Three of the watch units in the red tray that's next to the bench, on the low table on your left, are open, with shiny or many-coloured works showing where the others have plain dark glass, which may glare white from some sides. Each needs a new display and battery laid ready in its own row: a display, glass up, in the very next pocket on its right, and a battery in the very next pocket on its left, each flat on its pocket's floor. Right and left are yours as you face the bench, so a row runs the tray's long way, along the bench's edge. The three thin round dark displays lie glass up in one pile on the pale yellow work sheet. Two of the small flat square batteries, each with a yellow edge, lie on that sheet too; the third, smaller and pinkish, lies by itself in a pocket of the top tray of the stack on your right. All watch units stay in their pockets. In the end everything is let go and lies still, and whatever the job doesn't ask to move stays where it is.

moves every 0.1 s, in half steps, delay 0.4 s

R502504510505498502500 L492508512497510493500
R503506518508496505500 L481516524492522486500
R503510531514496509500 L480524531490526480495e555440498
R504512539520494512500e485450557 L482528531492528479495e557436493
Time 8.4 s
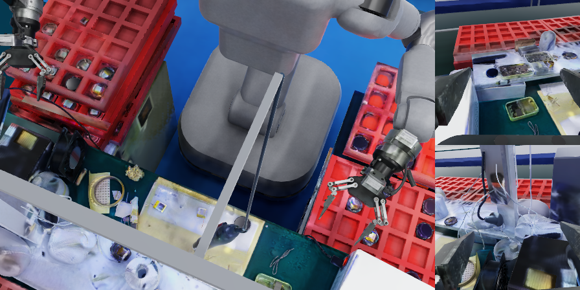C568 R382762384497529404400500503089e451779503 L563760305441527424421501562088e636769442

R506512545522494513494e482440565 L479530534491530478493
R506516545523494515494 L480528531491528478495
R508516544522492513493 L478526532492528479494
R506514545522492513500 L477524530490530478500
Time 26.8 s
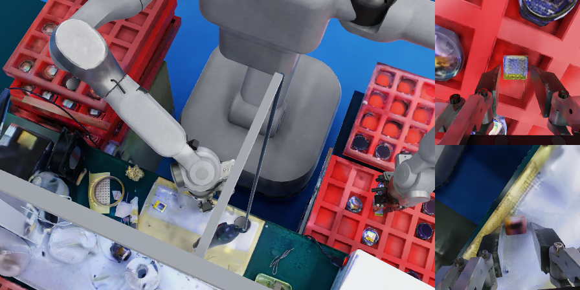C568 R490829340500600500533500406031e427709388 L621859344500600499600500496031e658709382

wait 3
R500492500 L498480501
R500482500 L498460501
R496472501 L476444492499502503500
R493468503 L459436488
R493470505 L453438488499504503500
R488474509 L447448490499506503500
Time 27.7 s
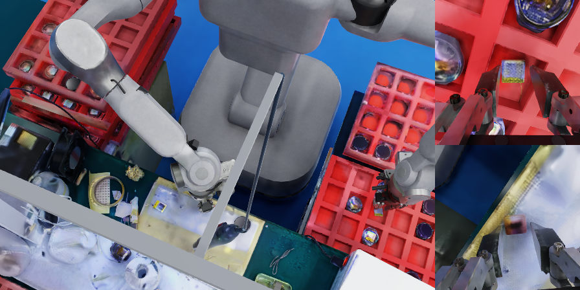C568 R490828340500600501533501406031e427708388 L622856346501600500600499497031e659710386

R484476515499502498500 L438452489498506501500
R482476515 L433454492498506501500
R489482511 L451468491497506503500
R486484514499502498500 L454468492499506503500
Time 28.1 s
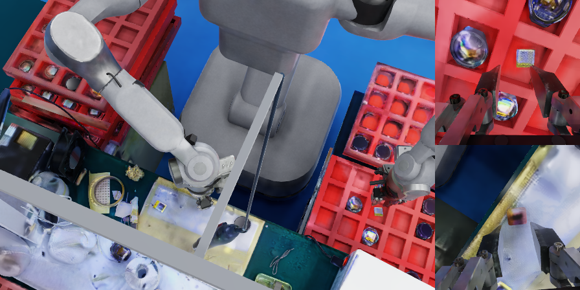C568 R489822341500600500533500406031e425705390 L615845345501600500600499495031e662711394

R478486521 L447462497500506500500
R473486523499502496500e475472529 L432454490498508501500
R480490516e486472518 L454470492498506501500
R474490521497502499500 L456468491496506501500
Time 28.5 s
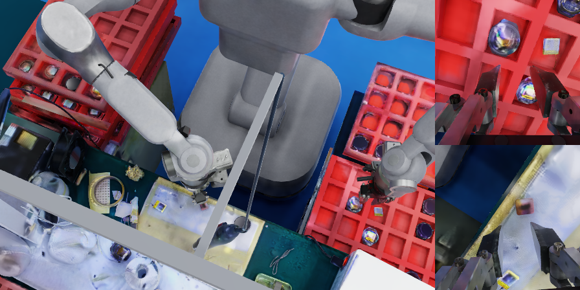C568 R486819344501600500532500405031e422703393 L606839344500600500600500492031e662711393

R470488527 L447462495498504501500
R467488530499502498500 L439458491498506501500
R470488527499502498500 L439464491498508501500
R468488529499502496500 L435466493498508501500
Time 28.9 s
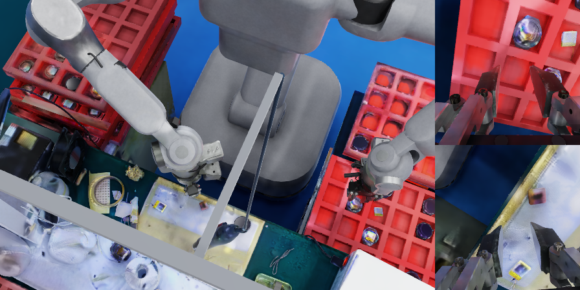C568 R482817347503600499530498405031e417699398 L596832344501600500599499489031e660710387

R468488529499502496500 L433468492498506501500
R466488528499504496500e475476542 L428476491498506501500
R468486527e478474543 L426484492498508501500
R465486531499502498500 L427488494498508501500
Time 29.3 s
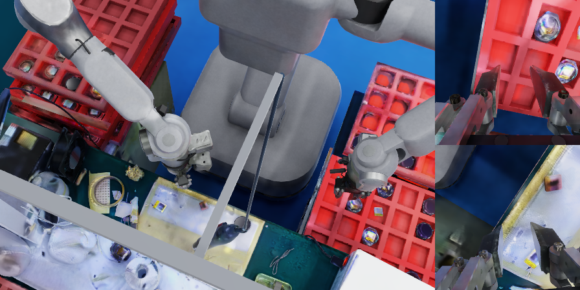C568 R476815353505600499528497404031e412697405 L584825344500600500599500485031e656708379

R468486529499502496500 L428494498500506500500
R467488532 L428498496500506500500
R467488530499502498500 L429500493500506500500
R469488531499504496500 L429500493500506500500
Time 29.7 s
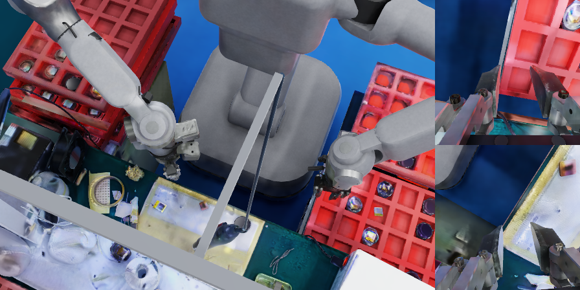C568 R470812358507600498526496404031e406693413 L570820343500600499598500482031e647704365

R467486532 L426500492498506501500
R469486531499502498500e484488553 L424500493498506501500
R468488529500502496500 L425500495500506500500
R468488529 L424500493500506500500
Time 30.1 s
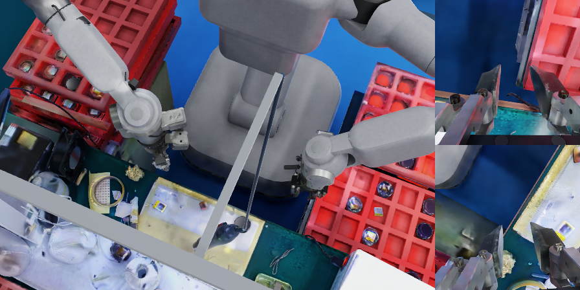C568 R464810364509600497525495403031e401692423 L555820343500600500598500478031e634701351

R467488530499504498500 L426500492498506501500
R469486531499504496500 L426500492
R469488531 L427500494500504500500
R468488529499504496500 L426500492500506500500
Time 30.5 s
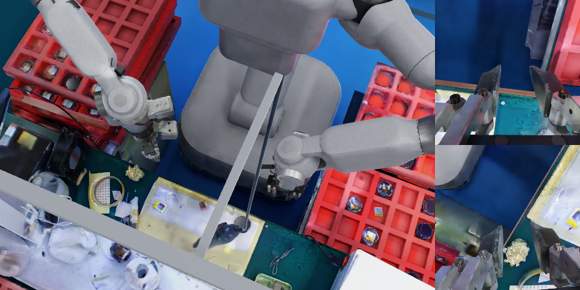C568 R458807370512599496523494403031e398691434 L540820342500600500596500474031e619700341

R471486530 L424500493498506501500
R469486531499502496500 L422500493498506501500
R470488529499502496500 L424500493
R468488529499504496500 L424500491500504500500
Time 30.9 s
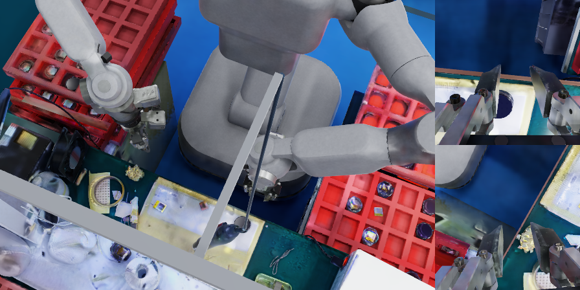C568 R451805376514599495520492402031e395692447 L524820342500600500595500470031e602701334

R468488529 L424500493500506500500
R470488529499504496500 L424498493
R470488529 L424498493498504501500
R470486529499504496500 L422498493499506503500
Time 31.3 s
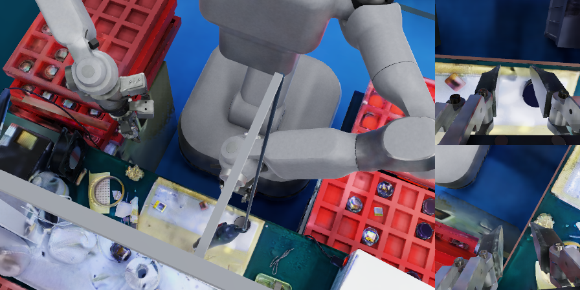C568 R446802381516599494518492402031e394694459 L511820341500600499594499467031e590702331

R472486528 L423498495501506502500
R470488527497504497500 L424498493500504500507
R471488526 L422496492500504500507
R475488525499504496500 L431496492500504500506
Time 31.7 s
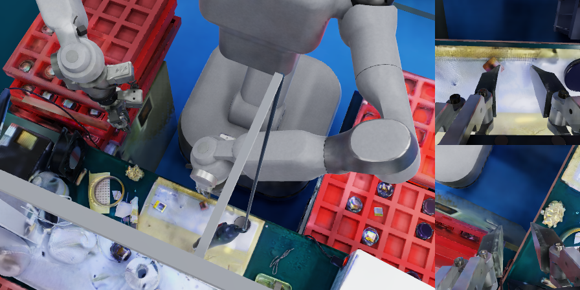C568 R439800387518598494516491402031e394698471 L496820340500600499593499463031e576703330

R475488525 L445498491
R469486525497502497500 L457498493501502502500
R473488519 L451500495501504502506e469528508
R480492510497504499500 L445500496500504500506e463530510
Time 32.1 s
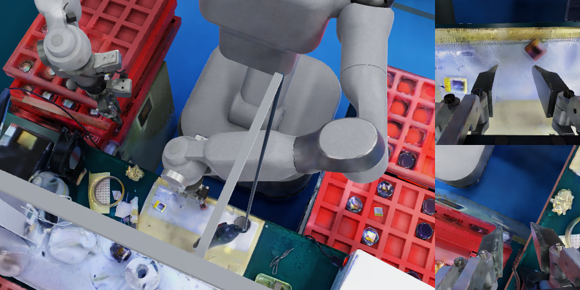C568 R434798393520598493514490401031e396704483 L482819340501600499591499460036e563705331

R486494508 L446502499501502502505
R488494507 L457500495
R490494506499500498500 L468500495500502500500
R493496503 L477500500
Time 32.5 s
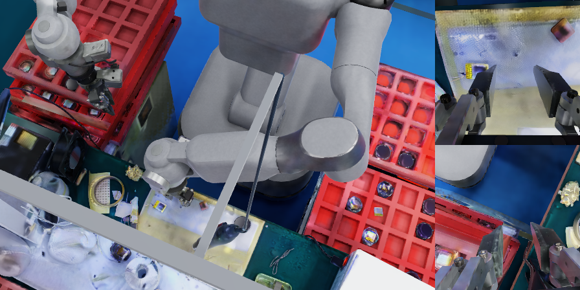C568 R429796398522597492512489401031e399710492 L473819339501600499590499457040e555708332

R493496503 L483506500
R495496504 L485508499
R495496504 L485510499
R495498504 L485510499
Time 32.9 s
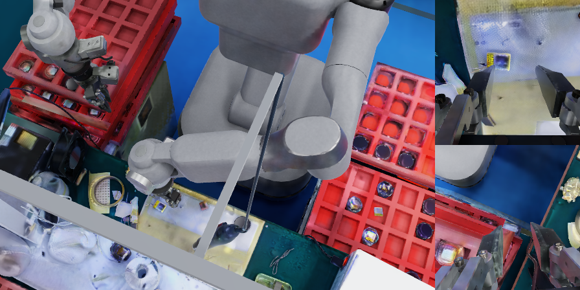C568 R427795399522597491512489401031e400712495 L465819338500600499590499456043e549711334

R493498505497502499500 L487510499
R493496505 L487510499
R494498502 L491506499
L496504500
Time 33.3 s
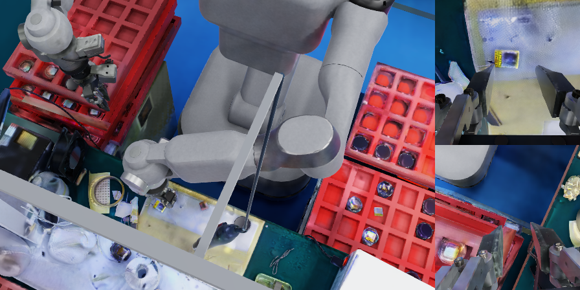C568 R426794400523597491512489401031e401713496 L462820338500600499590499456043e546712335

Le504510499
hold
L497500503
hold
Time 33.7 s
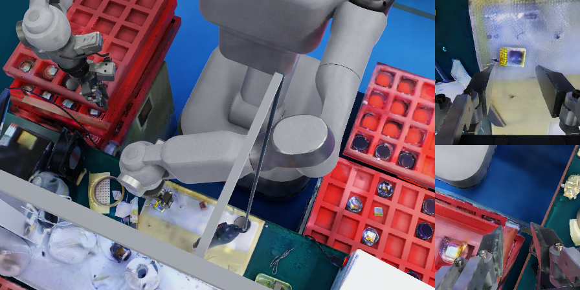C568 R425794401523597490510488401031e402715498 L461822338500600499590499456043e544714336

hold
L498512501500504500500
L499522503500506500500
L501526508500506500500
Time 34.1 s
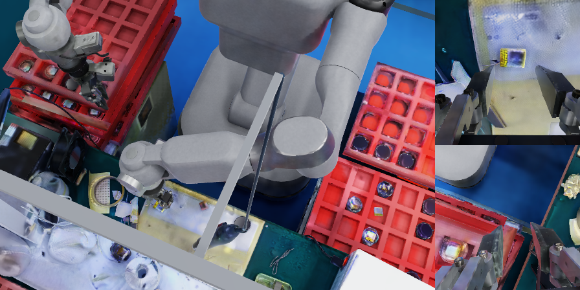C568 R425794401523597490511488401031e402715498 L460822338500600499590499456043e544715336

L500524506
L501520504
L501518504
L501516502
L501516504
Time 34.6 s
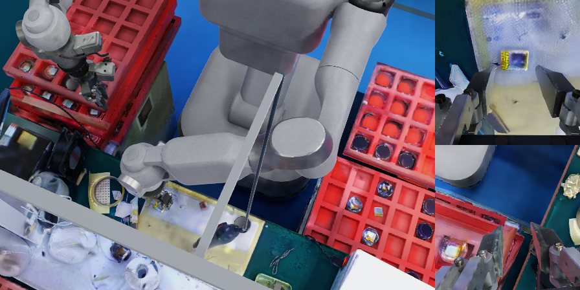C568 R425794401523597490511487401031e402715498 L460825338500600499588500453043e544716336

L500514504
L499508503
L499506503
L501506504500500500478
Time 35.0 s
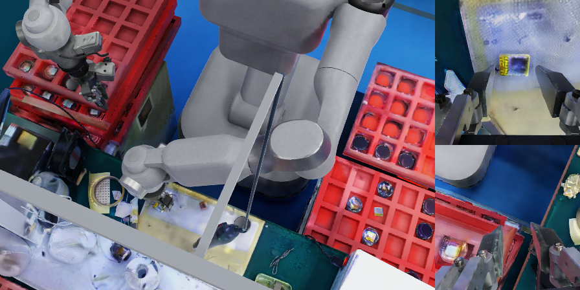C568 R425794401523597490511487401031e402715498 L460829338500600499588499453043e544719337

L501506504500500500478
L503506503502500499483
L503506503502500499493
L503506503500500500493
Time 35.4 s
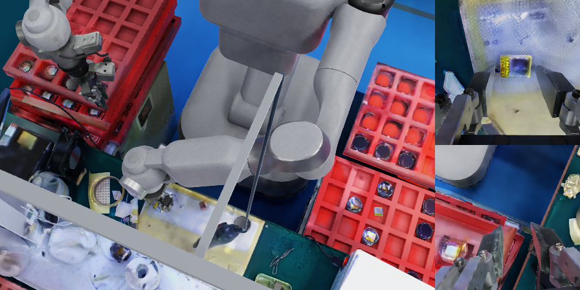C568 R425794401523597490511487401031e402715498 L460829338499600499588500453038e544720337

L503506503500500500492
L503506503
L503504503
L503504503
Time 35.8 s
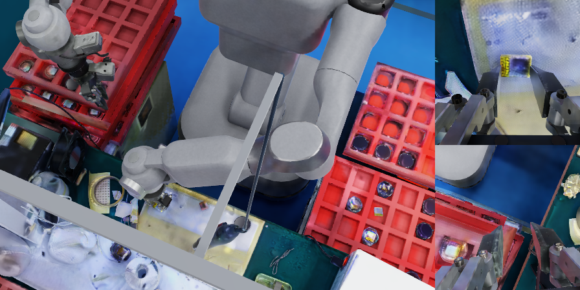C568 R425794401523597490511487401031e402715498 L460829338499600499588500452029e544720337

L503506503
L503506503
L503506503
L503506503
L503504503
L503504503
L503506503
L503506503
L503506503
L503504503
L505486502
L507466502
L524450501500498500490
L539442500498496501490
L559464503498494501490
L565482507501494502490
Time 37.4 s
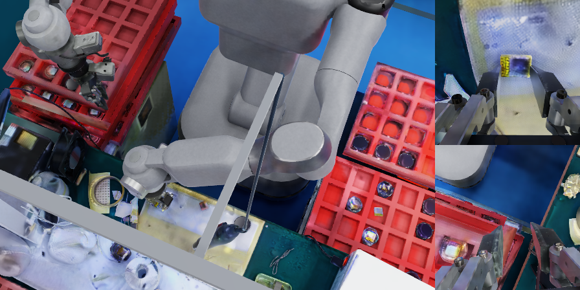C568 R425794401523597490511487401031e402715498 L462828339501600500588499453029e547719336

L567492508501494502490e560472483
L569494506500494500490e558470489
L571496507500494500490
L571498507500494500490
